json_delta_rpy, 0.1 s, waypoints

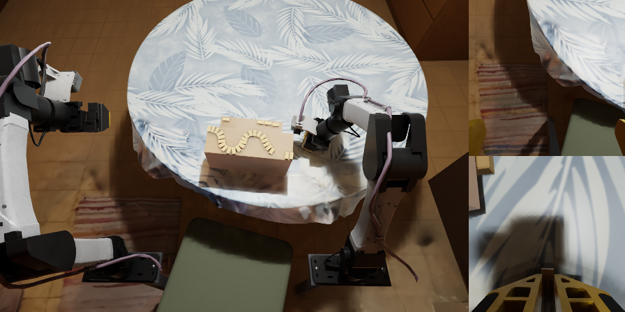R 395 -233 17, 10 43 -90, 98 -21 0, 7. L 279 354 305, 48 -2 -88, 1 -100 3, 93. Camera -112 -23 841, 48 3 -87, 2 -100 -2

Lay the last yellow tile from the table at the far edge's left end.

{"right": {"position": {"x": 18.4, "y": 6.8, "z": 67.4}, "rotation": {"roll": 1.0, "pitch": -4.5, "yaw": 0.3}, "grip": 0.04}, "left": {"position": {"x": -0.5, "y": -0.7, "z": 0.1}, "rotation": {"roll": 0.1, "pitch": 0.3, "yaw": -0.3}, "grip": 1.00}}
